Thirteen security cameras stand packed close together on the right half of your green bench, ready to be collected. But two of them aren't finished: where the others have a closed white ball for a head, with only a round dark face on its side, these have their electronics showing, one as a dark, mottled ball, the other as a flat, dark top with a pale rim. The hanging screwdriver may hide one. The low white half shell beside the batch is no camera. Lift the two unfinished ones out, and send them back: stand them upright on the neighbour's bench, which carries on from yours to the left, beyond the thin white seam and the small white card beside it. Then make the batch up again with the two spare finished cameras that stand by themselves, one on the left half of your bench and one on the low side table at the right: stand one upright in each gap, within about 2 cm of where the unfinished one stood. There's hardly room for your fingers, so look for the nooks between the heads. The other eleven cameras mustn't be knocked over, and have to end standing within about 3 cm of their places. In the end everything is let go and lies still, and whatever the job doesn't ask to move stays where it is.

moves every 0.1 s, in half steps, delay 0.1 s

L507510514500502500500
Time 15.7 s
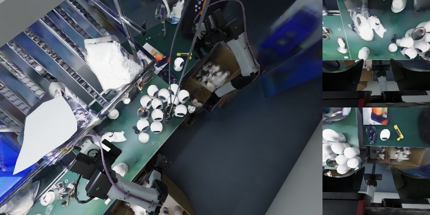C578 R559674377463587531564499577087 L435676227464589530565501576087

L514518531502506499500
L525532552502510499500
L532534565504510500500
L532528565508506503500
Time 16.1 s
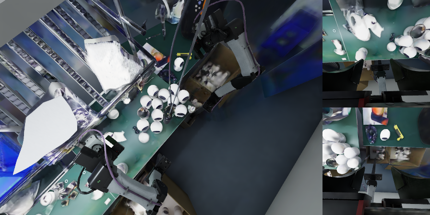C578 R559674377463587531564499577087 L438682234471591530570498571087

L529522564510504506500
L527520565511504508500
L529524568511506508500
L518512552511502508500
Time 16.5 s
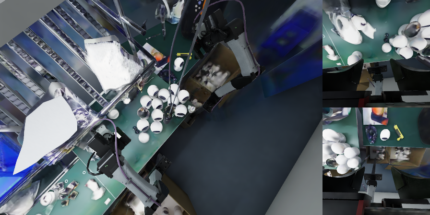C578 R559674377463587531564499577087 L444688244474591533574497567087

L518514552511500508500
L519516558513502507500
L529526568512506505500
L520516551509504504500
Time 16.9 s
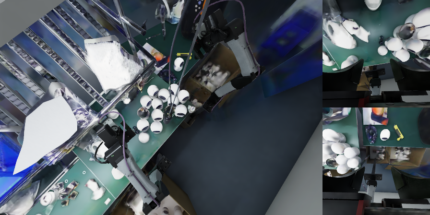C578 R559674377463587531564499577087 L448694252476590536577495563087

L517516554509502504500
L516526561509502504500
L527540574507506501500
L519536558504504500500
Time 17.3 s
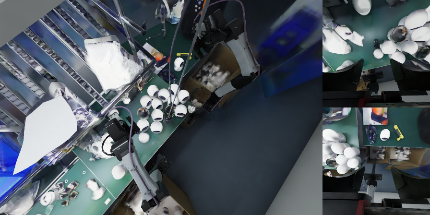C578 R559674377463587531564499577087 L453697261477588541580494559087

L516534560504504500500
L518534565507504501500
L528540575507508501500
L522534559504504500500
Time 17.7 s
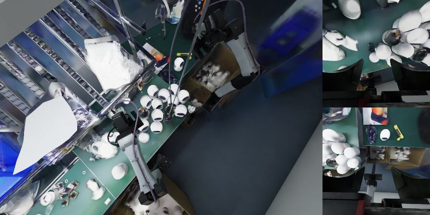C578 R559674377463587531564499577087 L457703270480588543583492555087

L521532561506504499500
L522530568507504501500
L529534577506508499500
L524528562504506500500
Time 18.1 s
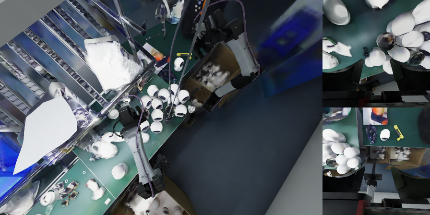C578 R559674377463587531564499577087 L463709280484588545586490550087

L516522557507504501500
L513510554510502502500
L514508553510504502500
L515510551507504501500
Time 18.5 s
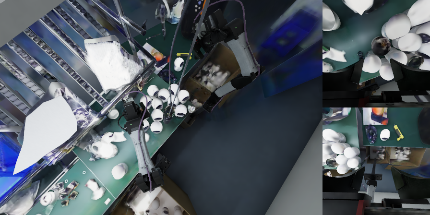C578 R559674377463587531564499577087 L465714286486588546588489547087

L511506546507504501500
L506496537509502500500
L503494532510500502500
L501494529510500502500
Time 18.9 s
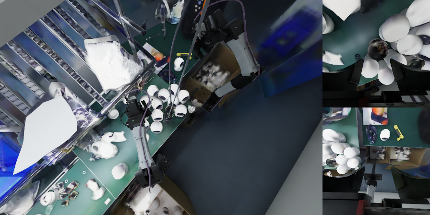C578 R559674377463587531564499577087 L467717289487588545589489545087

L503500528507500501500
L506508524507500501500
L507514521
L507514517
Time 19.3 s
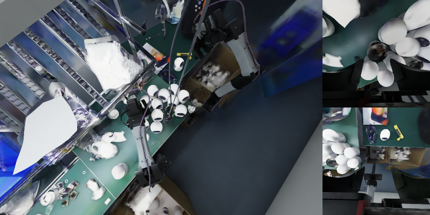C578 R559674377463587531564499577087 L467717291487587548589489545087

L507514510
L506512508
L506510508
L508510507
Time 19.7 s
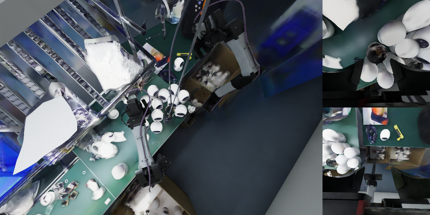C578 R559674377463587531564499577087 L467718292486586549589488545087

L507510505
L506510503
L502508504
L501504502
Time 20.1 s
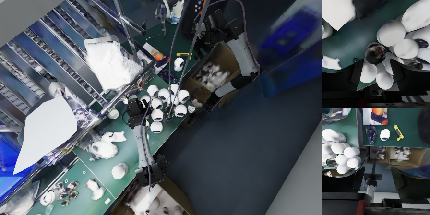C578 R559674377463587531564499577087 L467719293487586549589488545087

hold
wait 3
L497504499
L497510499
L496510500
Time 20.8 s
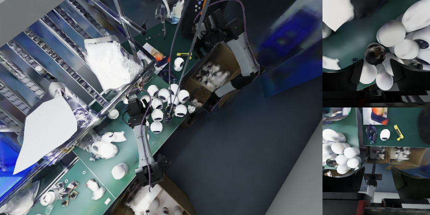C578 R559674377463587531564499577087 L468719293487586549589488545087

L496512500
L495514503
L495514503
L495516503
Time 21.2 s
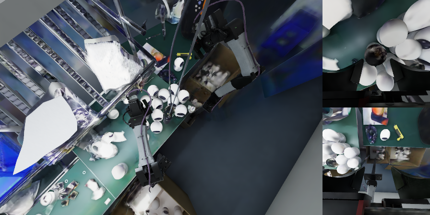C578 R559674377463587531564499577087 L468721293487586549589488545087

L496516505
L496514502
L496514502
L497514504
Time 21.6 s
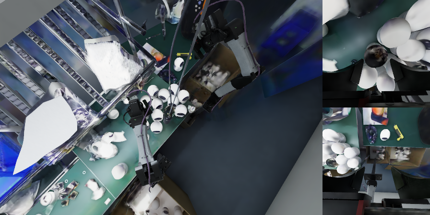C578 R559674377463587531564499577087 L468724293487586549589488545087

L497512504
L499514503
L499516503
L499514503
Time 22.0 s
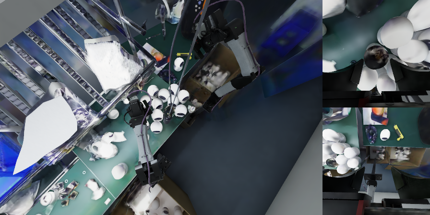C578 R559674377463587531564499577087 L468726293487586549589488545087

L500516504
L500516504
L499514503
L499514503
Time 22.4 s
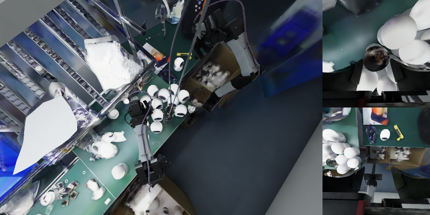C578 R559674377463587531564499577087 L468729293487586549589488545087

L497514504
L497514504
L499516503
L500516504
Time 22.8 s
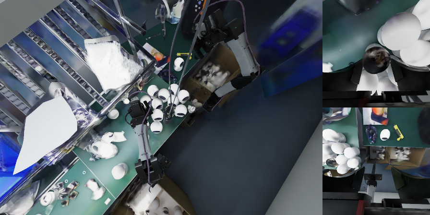C578 R559674377463587531564499577087 L468730293487586549589488545087

L500514504
L499508503
L498504501
hold
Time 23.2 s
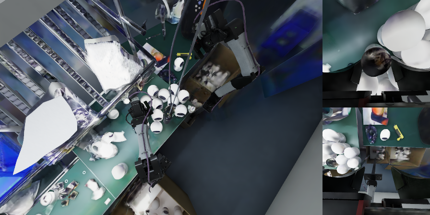C578 R559674377463587531564499577087 L468732293487586549589488545087

hold
hold
L498502501498500501470
L498502501500500500470
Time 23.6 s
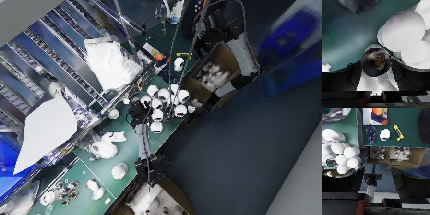C578 R559674377463587531564499577087 L468732294487586550589488545084

L498502501500500500478
L500502500500500500478
L500502500500500500477
R493506488501494502500 L500488500
R486512473501488502500 L500476500
R474522450502476504500 L501454502
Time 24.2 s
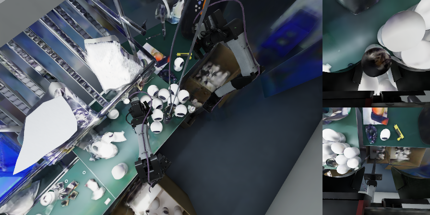C578 R558675377463588530563500578087 L468732294487586550589488545080

R465518433506466508500 L499434503
R472508442508472511500 L500430504
R468508443509470513500 L499420507
R462512441507466514500 L501418502
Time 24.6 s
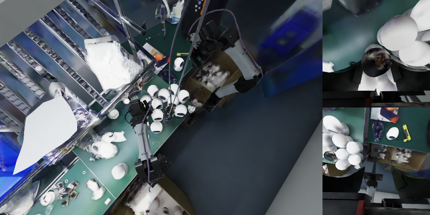C578 R555681367459588525552500586087 L468728294487586549589488545080

R459516440507466512500 L500418500
R459516438506464515500 L501414502
R458516436506464515500 L502412499
R461514439506466515500 L503416496
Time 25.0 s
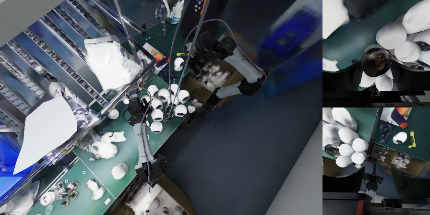C578 R549687356453586517535500594087 L468719295487586548589488545080

R458514436504464516500 L503414496
R455516436504462516500 L503416494
R459514438504464516500 L503422492
R457516435502464517500 L498424488
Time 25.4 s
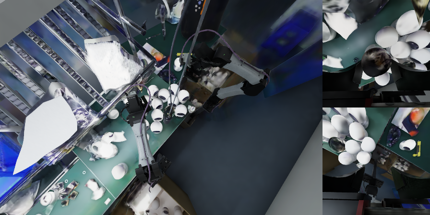C578 R544691347448585510519501598087 L467711296487586550589488545080

R456516433502464517500 L495426482499498498490
R458512436502466517500 L493432479
R458510436500466518500 L479436459498492496490
R458510436500466518500 L464440440498486496490
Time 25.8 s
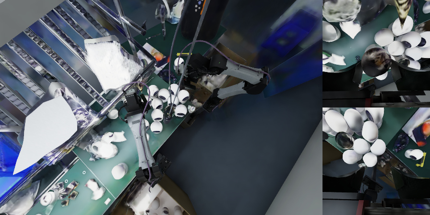C578 R539697336445584500502501600087 L467703296486586550589488545080

R459510436500464518500 L452440426498482496490
R458510434499464519500 L446434418503480496490
R458510436499466519500 L448424414506480499490
R457510435498466517500 L451418411510480502490
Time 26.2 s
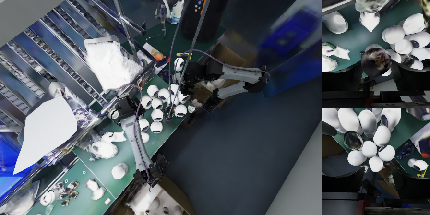C578 R533702325442581489483501599087 L457702286483589542582489556080

R465504451498472514500 L468426426512486501490
R462506450498472513500 L471440423509488500490
R462512445497470511500 L471456418505488497490
R459518436497466511500 L464464406503486496490
